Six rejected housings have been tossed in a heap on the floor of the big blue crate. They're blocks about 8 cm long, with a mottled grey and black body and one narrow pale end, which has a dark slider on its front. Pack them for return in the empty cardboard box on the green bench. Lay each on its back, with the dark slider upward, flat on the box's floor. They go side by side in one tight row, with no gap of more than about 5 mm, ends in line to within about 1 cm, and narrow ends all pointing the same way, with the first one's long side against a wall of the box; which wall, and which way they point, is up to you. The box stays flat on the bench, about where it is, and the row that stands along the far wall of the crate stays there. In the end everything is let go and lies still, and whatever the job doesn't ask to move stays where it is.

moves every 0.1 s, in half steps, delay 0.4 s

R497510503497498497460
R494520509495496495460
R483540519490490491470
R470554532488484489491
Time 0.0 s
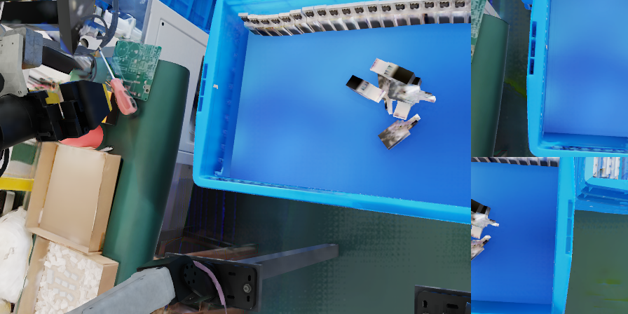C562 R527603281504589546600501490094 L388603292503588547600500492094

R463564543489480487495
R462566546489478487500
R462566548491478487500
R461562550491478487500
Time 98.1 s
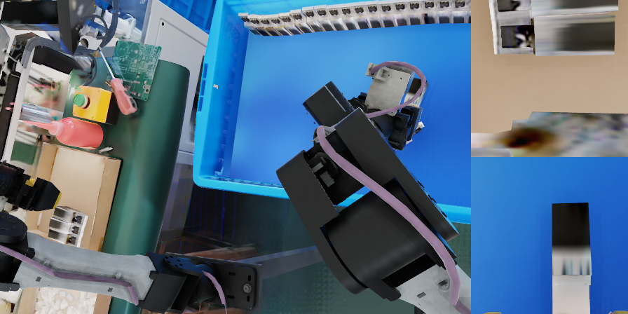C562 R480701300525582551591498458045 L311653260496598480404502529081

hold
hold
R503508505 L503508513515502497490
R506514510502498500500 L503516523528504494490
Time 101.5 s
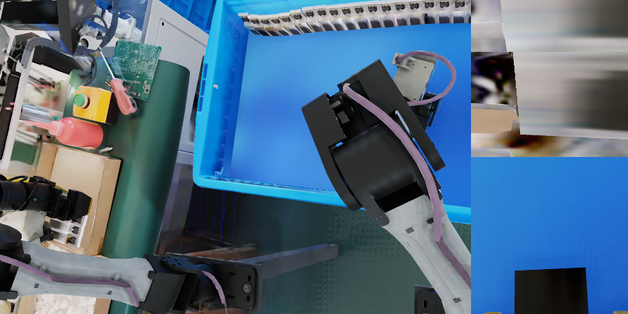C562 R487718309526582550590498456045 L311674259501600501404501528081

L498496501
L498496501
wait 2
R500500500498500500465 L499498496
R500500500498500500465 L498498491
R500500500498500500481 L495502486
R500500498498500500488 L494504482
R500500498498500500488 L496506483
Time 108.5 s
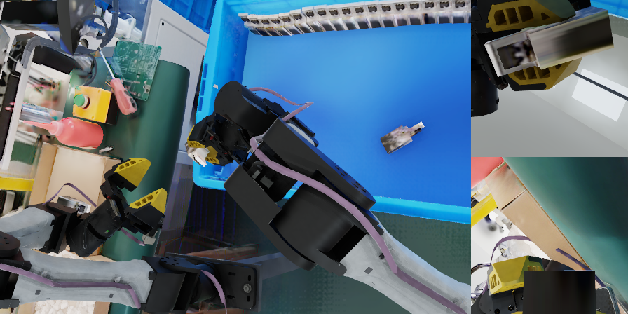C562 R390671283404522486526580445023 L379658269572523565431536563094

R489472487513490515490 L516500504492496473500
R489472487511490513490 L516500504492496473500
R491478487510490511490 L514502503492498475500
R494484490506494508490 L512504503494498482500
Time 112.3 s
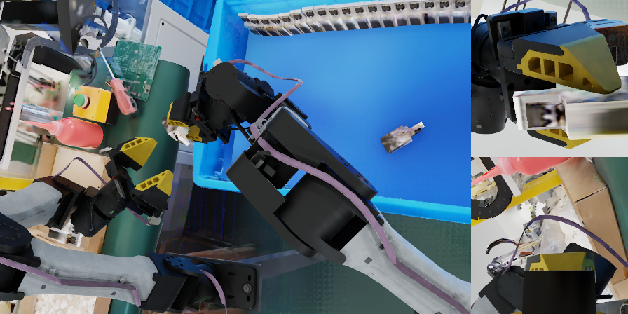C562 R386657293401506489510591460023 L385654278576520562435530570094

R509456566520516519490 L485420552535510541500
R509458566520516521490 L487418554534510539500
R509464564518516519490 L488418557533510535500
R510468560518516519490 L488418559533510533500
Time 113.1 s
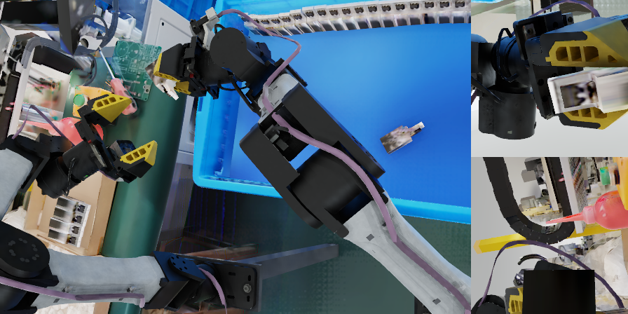C562 R387645313401490503490597479023 L384641292578531554445492583094

R506486543512512517490 L486456565515506514500
R507488541510512517490 L486460565514506512500
R506494536508512516490 L487468563512506511500
R507496532507512514490 L485472562510504509500
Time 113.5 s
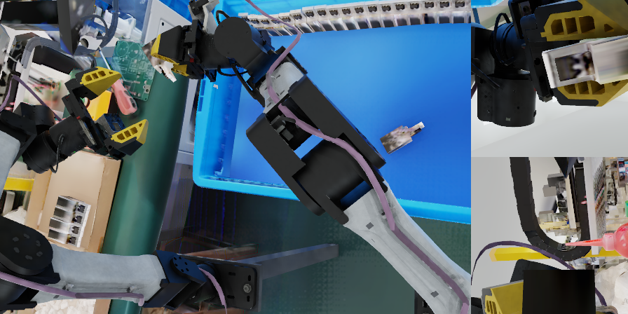C562 R388642321402483507482598488023 L385635301580533551453481586094

R509496523505510512490 L488470542510502509500
R508498518503508511490 L488472534510500509500
R508496518503508511490 L486470532510500509500
R508498518503506511490 L486472534510500509500
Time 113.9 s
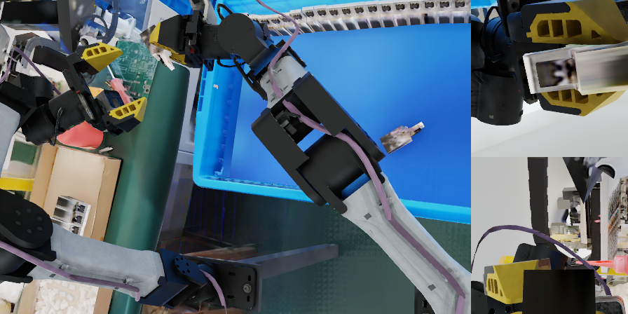C562 R388641326403476511475597494023 L384635310582533546458482589094

R508500516502506509490 L487470530510500509500
R507500514502506507490 L489468522510500509500
R507500512502504507490 L489466522510500509500
R507498512502504507490 L489468522510500509500
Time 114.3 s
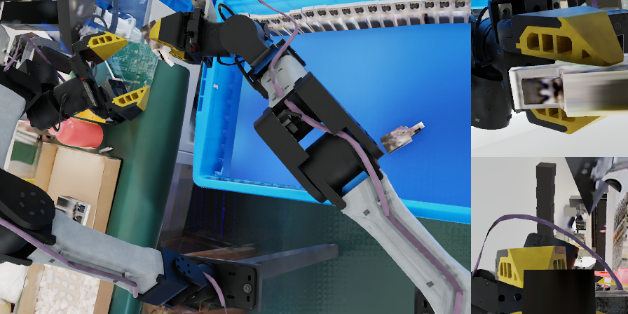C562 R387641328405473513472596497023 L384637315584533543460484590094

R507500512502504507490 L489470520510500509500
R507504512501506506490 L489470520510500509500
R507502512501506506490 L488466518510498509500
R508502510501504506490 L488462514512498511500
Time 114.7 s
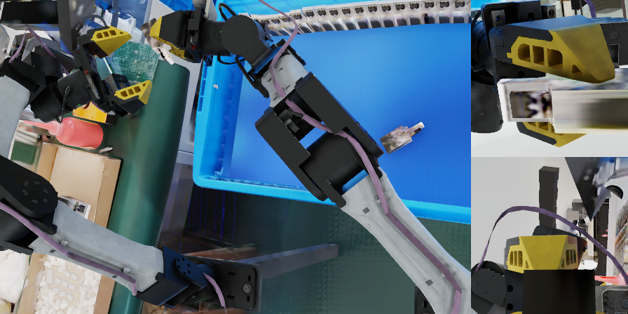C562 R387641329405471513471596498023 L384639318585533542461486591094

R508500508501504506490 L487458509512498511500
R508498508501504506490 L487458509514498512500
R508498508 L487458509514498512500
R508500508 L487458509514498512500
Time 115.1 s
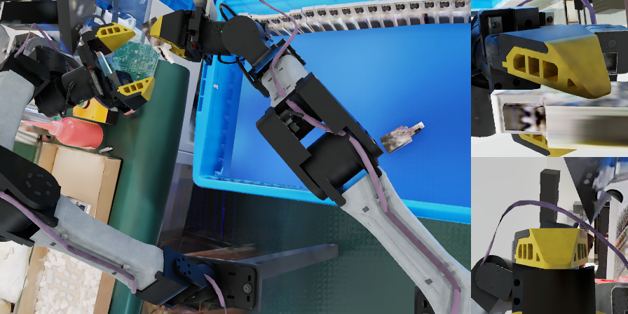C562 R387642330405471514470595499023 L384641320585533540461488592094

R507500506 L488462507514498512500
R505500505 L491466504512498509500
R503498503 L494474501509500506500
L496482501507500504500
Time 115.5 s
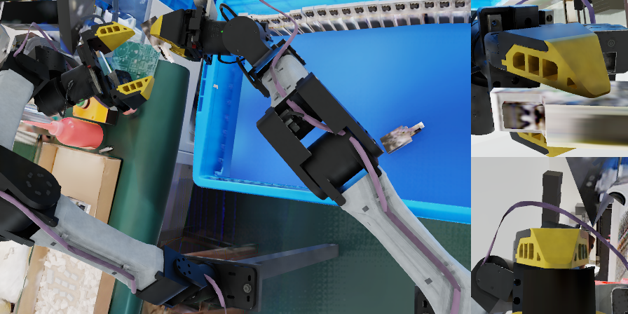C562 R387641330406469515469595500023 L384640321585533540461488591094

L498494501
hold
hold
hold
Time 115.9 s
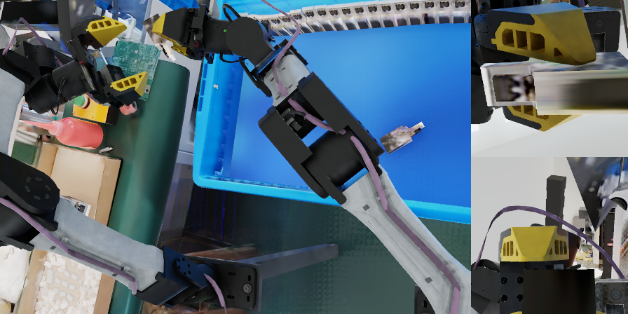C562 R388641331407468516467595500023 L383636322584535542462483591094

hold
hold
hold
hold
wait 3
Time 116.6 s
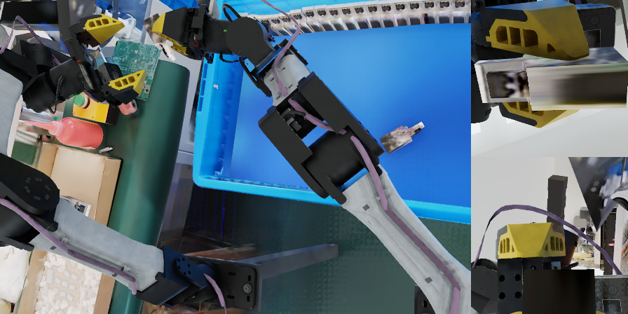C562 R388641331407468516467594500023 L383636322584535542462481591094

hold
hold
R498494500501502504490
R496486501500504510490
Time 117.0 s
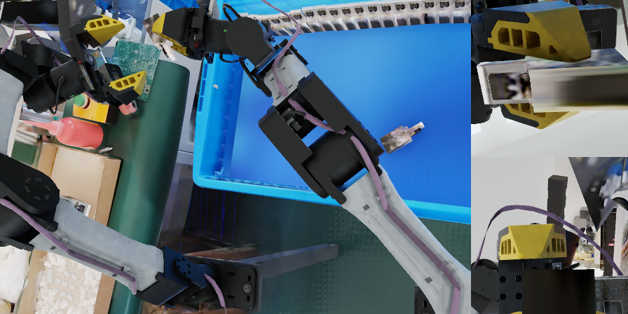C562 R388641331407468516467594500023 L383636322584535542462482591094

R488482497501504515490
R483480492503504515490
R484482490503502515490
R478484482502500511490
R477486478502498507490
R477488476
R477488478501496504490
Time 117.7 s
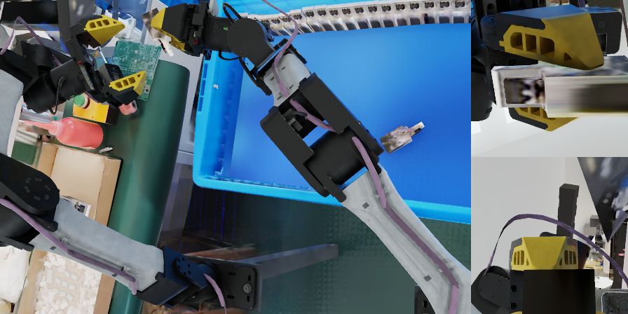C562 R388640333409463518462593502023 L383636322584535542462482591094

R482488481
R485488484
R489496487
R490496489
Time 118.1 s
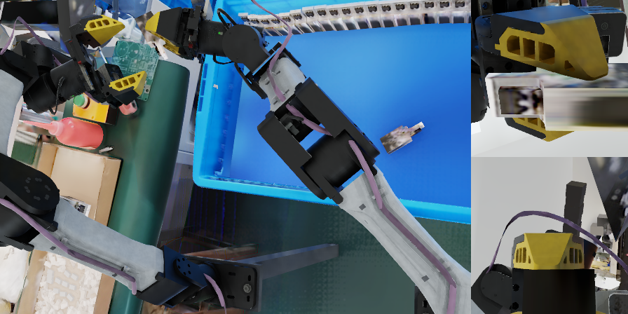C562 R386639331410460518460592502023 L383636322584535542462482591094

R490496489
R490496489
R490496489
R494496492
R497498495
hold
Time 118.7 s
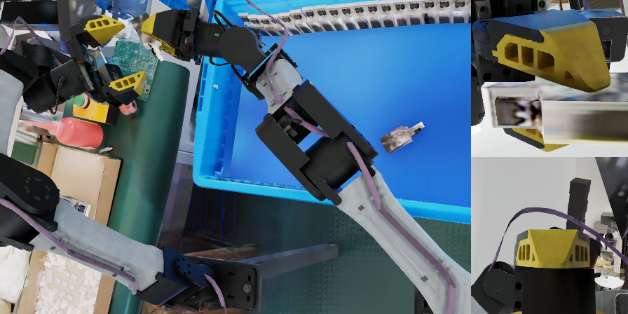C562 R385638330410459517459591503023 L383636322584535542462482591094

R503498503
hold
hold
hold
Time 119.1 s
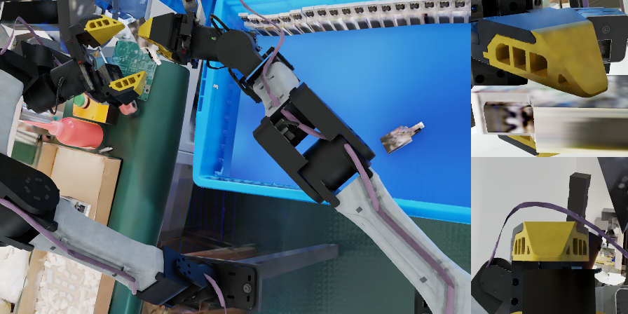C562 R383637329410459516459591502023 L383636322584535542462482591094

R500498502
R496496501
R488496497500502500490
R481498493
R474500490
R469498484
R474504490
R477508492497502495490
R480506497497502495490
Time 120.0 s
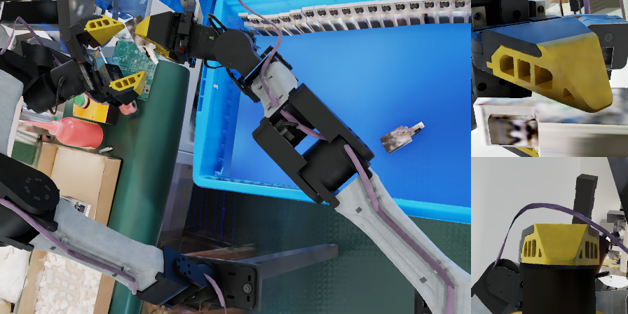C562 R383635329411457517457590503023 L383636322584535542462482591094

R480504497
R483502496
R481504493
R481504491
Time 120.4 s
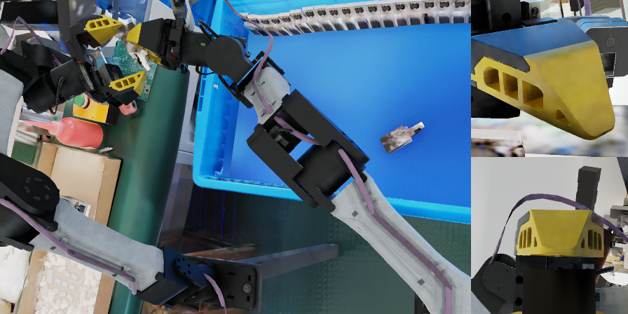C562 R380635326411457516456590502023 L383636322584535542462482591094

R485504494
R488504497
R492502500
R492502500
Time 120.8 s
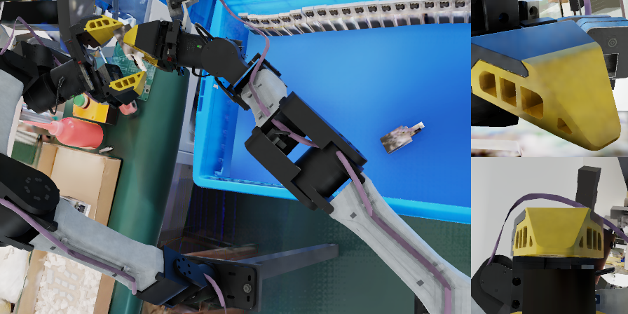C562 R378634326411457517456590502023 L383636322584534542462482591094

R492502500
R494502501
R494500501
R494498499
R497496497
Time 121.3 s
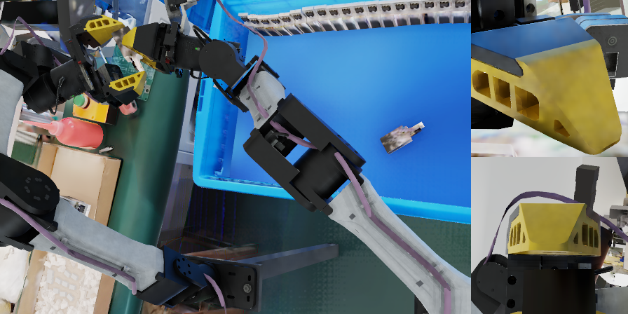C562 R377634325411457517457590502023 L383636322584534542462482591094

R499492498
R500492498
R502490499
R502490500
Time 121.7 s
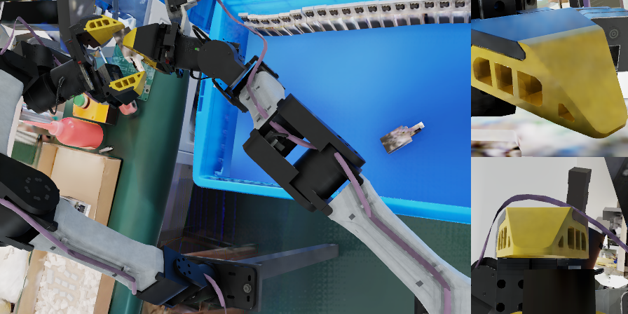C562 R376636325411459518459591501023 L383636322584534542462482591094

R502492499
R502492499
R502492500
R502492500
R502492500
R502492500
R502492500
R502492500
R502492500
R502492500
R502494500
R502494500
R502498500 L500500500500500500472
L500500500500500500472
L500500498500500500485
